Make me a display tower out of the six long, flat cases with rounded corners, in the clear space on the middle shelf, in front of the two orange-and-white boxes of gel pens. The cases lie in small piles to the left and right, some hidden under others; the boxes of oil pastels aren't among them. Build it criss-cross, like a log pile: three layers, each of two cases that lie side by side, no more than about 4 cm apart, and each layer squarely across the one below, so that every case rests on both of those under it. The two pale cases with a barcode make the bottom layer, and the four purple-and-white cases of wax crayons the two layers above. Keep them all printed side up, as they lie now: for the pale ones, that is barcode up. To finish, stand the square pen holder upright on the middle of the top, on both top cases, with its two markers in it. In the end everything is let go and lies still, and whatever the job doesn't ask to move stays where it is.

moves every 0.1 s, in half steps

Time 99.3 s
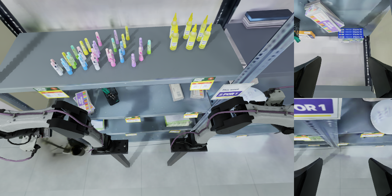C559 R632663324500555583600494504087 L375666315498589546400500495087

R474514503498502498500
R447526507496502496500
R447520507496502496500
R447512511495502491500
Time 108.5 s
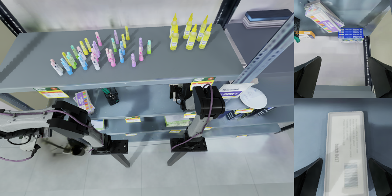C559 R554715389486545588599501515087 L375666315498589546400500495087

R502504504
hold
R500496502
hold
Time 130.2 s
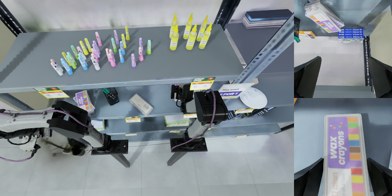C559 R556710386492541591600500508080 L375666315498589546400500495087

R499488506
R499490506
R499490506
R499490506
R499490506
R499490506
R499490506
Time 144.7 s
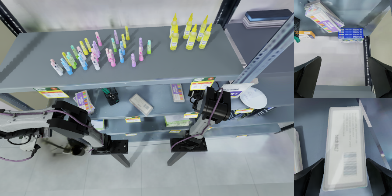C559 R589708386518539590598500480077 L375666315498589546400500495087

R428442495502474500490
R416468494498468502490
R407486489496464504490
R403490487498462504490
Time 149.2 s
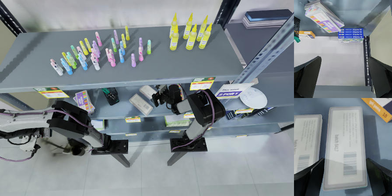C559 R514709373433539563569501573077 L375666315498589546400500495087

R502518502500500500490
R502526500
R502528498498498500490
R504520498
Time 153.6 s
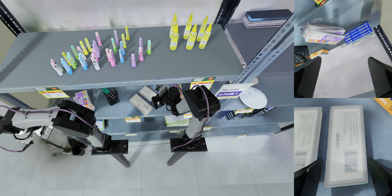C559 R514712372432539562567501574086 L372675322480586547413462532087

R542430484502506500500 L474520516490540557500
R565462476496510498500 L473516513491538555500
R578492467488512497500 L473514511491534553500
R576506463488510497500 L471510509493530550500
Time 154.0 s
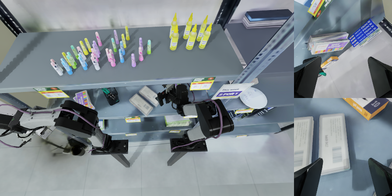C559 R525702373439536570575500566086 L371679324473583548428449547087

R574506465490510497500 L473510507493528548500
R574500467494508499500 L473510509493528548500
R569500469496508500500 L475508510493528548500
R569500469496508500500 L475508510493528550500
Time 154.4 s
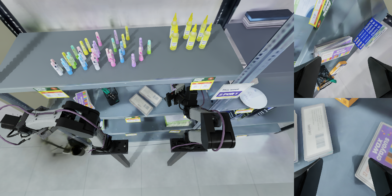C559 R540701371448538577583501556086 L370684325467580549442441556087

R566500466496508500500 L471508507495526550500
R561498468498508500500 L471508507495526550500
R564498466498512500500 L473512505495526550500
R564500466498512502500 L475514506495528552500
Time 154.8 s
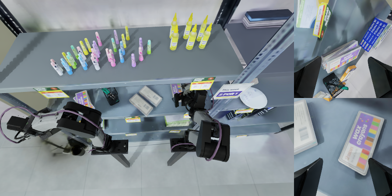C559 R554700368459538583590500544086 L370689324461577550456436564087

R561500468496512502500 L477512506497526550500
R549500471496510502500 L481518506495532554500
R535500471498506502500 L487524507494536558500
R526496476500504502500 L493522513492540562500
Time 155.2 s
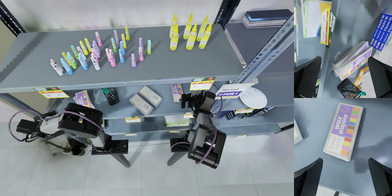C559 R565700365470539587595501532086 L372698324457573553475434571087

R524494480500504502500 L494514520490542563500
R514496483500500502500 L489498529490542565500
R509494487502498500500 L490490537489544567500
R503492490502496500500 L492484541490544565500
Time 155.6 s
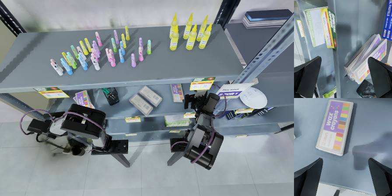C559 R570700363475540588596502526086 L376703327454568557502436577087

R499490494 L494480542490544563500
R492490495504494500500 L496474546490544561500
R492488497504492498500 L497472548490542561500
R490488497504492498500 L499470552492542560500
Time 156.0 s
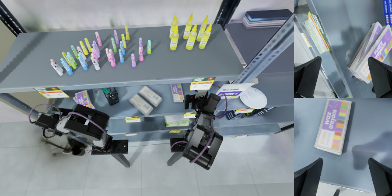C559 R571700363476540588597502526086 L379703334454562564531444577087

R490490497504492500500 L501468552492540560500
R490488499504492500500 L499464554492538560500
R490490499504492500500 L501458556494538562500
R492490499504494498500 L499454554494536562500
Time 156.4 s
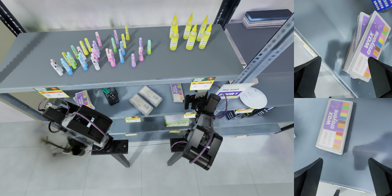C559 R570700363474540588596502527086 L384702343458556572557455569087

R494492499 L497454554496532562500
R498494500 L499452554498530564500
L501450556500530564500
L505450555502528562500
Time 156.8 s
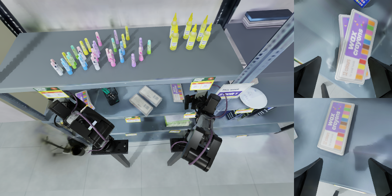C559 R569699362473538588596501529086 L389699352462550578577471556087

L501448550504526559500
L498454540505518551500
L495462532506514545500
L493472525504510539500
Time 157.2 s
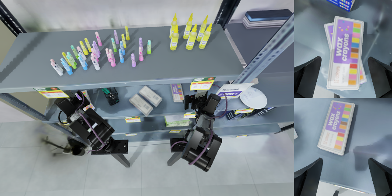C559 R569699362473538588596501529086 L393697357466545583588483545087

L494476523505508533500
L492476521505506531500
L490478519505504527500
L490482517506504525500
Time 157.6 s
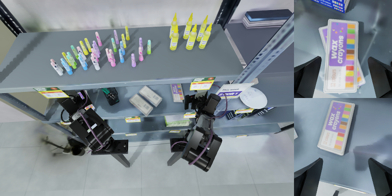C559 R569699362473538588596501529086 L395697360468544584591490540087

L492484517506504525500
L492488519506504523500
L490486515506502521500
L485484511506500519500
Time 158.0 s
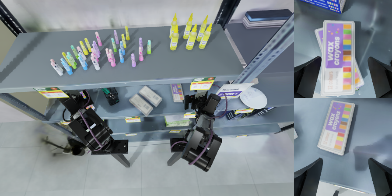C559 R569699362473538588596501529086 L397698361469543585593493537087

L481480508506498519500
L481480508506498517500
L481480508506498517500
L483480508507498515500
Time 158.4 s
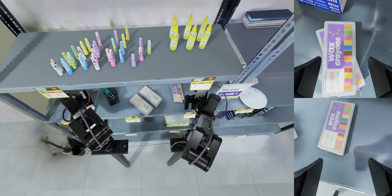C559 R569699362473538588596501529086 L396697361468542585593495537087

L485482509507498513500
L489486507507498511500
L491490505505498507500
L496494504
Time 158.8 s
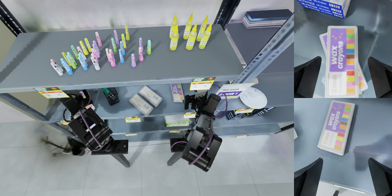C559 R569699362473538588596501529086 L395696362466539586593498538087

L496494502
hold
hold
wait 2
L497510506
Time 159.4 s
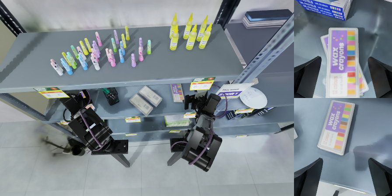C559 R569699362473539588596501529086 L394695362465538586592499538087

L493516509
L491520513500498500500
L491512513
L493506511
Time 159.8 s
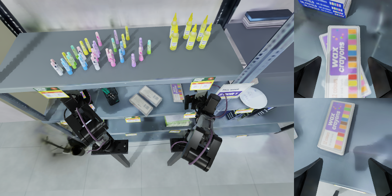C559 R569699362473539588596501529086 L393699364465539585592499538087

L495506506
L498508504
L500512502
L500512502
